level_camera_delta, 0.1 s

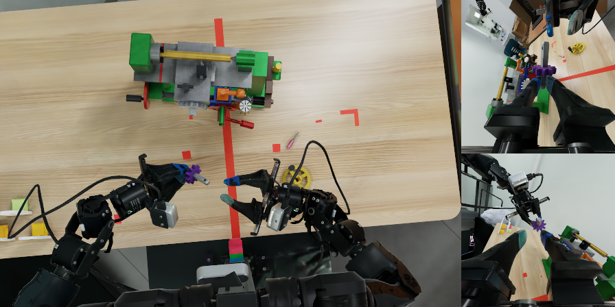R -11 1191 28, -96 -22 18, 25 -41 88, 24. L -91 1199 65, 80 38 45, 6 71 -70, 10. Camera 1470, 0 100 8, 100 0 0

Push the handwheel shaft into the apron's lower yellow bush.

R500500500500500500501 L502504492499504502490
